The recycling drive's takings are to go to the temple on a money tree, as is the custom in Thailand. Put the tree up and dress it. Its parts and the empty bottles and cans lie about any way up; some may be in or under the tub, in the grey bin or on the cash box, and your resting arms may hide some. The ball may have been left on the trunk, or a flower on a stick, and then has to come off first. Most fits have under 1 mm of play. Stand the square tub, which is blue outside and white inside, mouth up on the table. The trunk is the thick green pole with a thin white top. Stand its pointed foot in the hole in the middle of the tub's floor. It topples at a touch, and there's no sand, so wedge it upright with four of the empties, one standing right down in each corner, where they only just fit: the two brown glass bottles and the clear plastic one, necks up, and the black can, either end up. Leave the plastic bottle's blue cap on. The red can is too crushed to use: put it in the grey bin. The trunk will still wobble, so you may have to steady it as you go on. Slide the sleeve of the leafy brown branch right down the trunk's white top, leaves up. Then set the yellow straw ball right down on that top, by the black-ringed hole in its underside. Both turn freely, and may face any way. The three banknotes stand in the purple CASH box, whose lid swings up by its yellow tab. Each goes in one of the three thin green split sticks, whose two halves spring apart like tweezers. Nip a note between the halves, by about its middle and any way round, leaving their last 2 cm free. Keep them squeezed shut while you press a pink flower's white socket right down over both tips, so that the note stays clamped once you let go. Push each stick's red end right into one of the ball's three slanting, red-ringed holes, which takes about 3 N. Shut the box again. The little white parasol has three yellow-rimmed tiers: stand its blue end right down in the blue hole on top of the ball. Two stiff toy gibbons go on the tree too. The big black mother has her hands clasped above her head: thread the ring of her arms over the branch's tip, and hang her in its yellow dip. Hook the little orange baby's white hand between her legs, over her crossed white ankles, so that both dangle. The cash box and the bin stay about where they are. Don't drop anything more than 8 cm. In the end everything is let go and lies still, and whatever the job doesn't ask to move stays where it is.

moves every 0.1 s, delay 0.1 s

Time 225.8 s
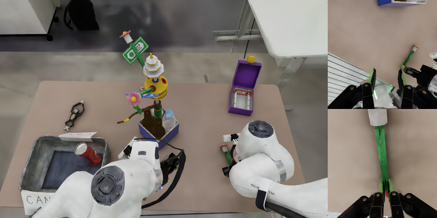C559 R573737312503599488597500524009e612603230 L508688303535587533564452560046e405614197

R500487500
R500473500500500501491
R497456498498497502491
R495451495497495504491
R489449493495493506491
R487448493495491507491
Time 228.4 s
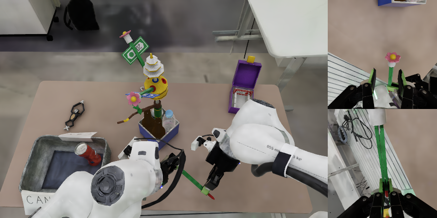C559 R536706291461577448534564569009e624605236 L508688303535587533564452560046e405614197

R497507499500499502491
R497507499500498502491
R497507500500499503491
R498504500
hold
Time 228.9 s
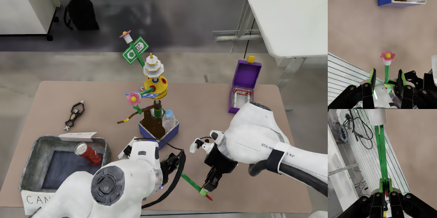C559 R535709291460575448531565569009e623604238 L508688303535587533564452560046e405614197

hold
hold
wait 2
L502507502500501501500
L505515505499503501500
L509521510500503500500
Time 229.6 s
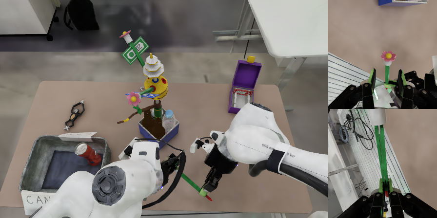C559 R535709291459575448531565570009e623604238 L509691303535588532565453559046e407612199

L510523513500503500500
L509520509
L508516507
L506510506
L504510504
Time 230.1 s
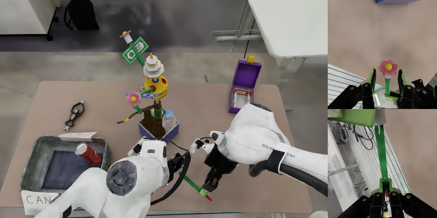C559 R535709291459575448531565570009e623604238 L513700307535588531567453558046e411608208

L502505503500500500460
L501502502500500500460
L500500502500500500460
L500500501500500500467
L499500501500500500476
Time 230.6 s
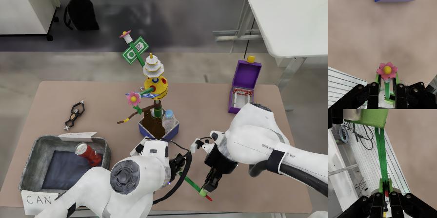C559 R535709291459575448531565570009e623604238 L514702308536588530567453558019e412608211

L499500501501500500482
L499500501501500500482
L499500501501500500482
L497499503
L495498505
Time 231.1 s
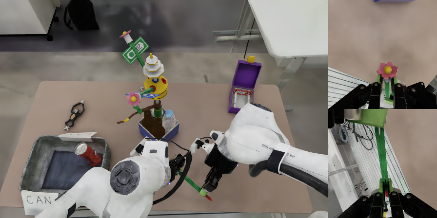C559 R535709291459575448531565570009e623604238 L514702308536588531567453557019e412608211

L493497505
L493497504
L492497505
L491497505
L494498503
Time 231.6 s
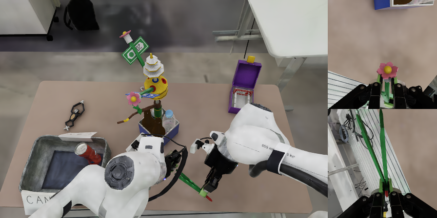C559 R535709290460575448531565570010e623604238 L509700312535588532567453557019e412608210

L495498501
L496498501
L494498503
L494498503
L495498502
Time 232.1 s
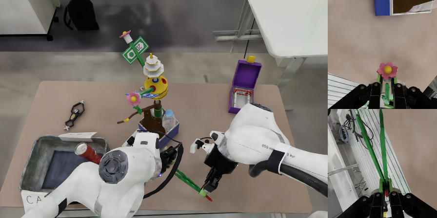C559 R535709291460575448531565570010e623604238 L507700314535588532567453557019e411608210

L495498501
L498499499
hold
L501500498
hold
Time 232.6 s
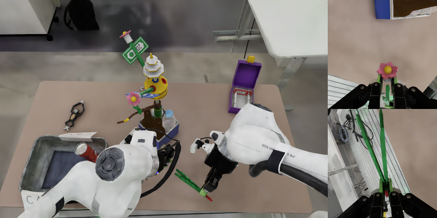C559 R535709291459575448531565570010e622604238 L506699315535588531567453557019e410608210

hold
R506503510503499497491
R512507519506497494491
R518510527508496492491
R518511528509496492491
R517510526509496493491
R517509525508496492491
